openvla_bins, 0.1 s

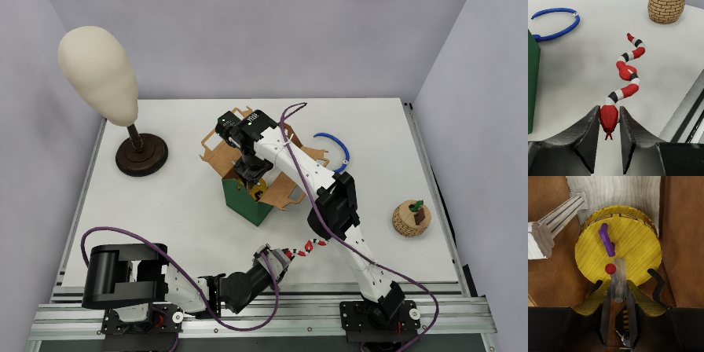R -38 18 961, 10 35 93, 74 60 -31, 16. L 62 201 867, 74 -52 42, 66 67 -33, 21. Camera 952, 1 -53 -85

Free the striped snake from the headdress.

128 129 131 127 129 127 0 128 128 128 128 128 128 42
